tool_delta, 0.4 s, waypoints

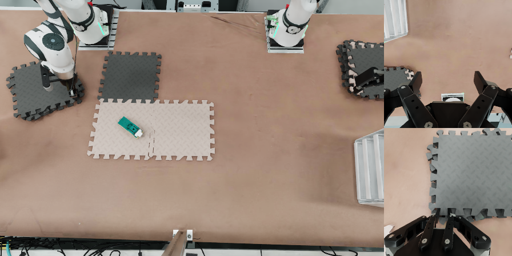R -587 1004 525, -26 96 -8, -31 0 95, 26. L 507 598 314, -1 100 3, -100 -1 6, 88. Camera 1041, -1 95 32, 100 1 0

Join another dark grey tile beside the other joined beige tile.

R505500478500500500474
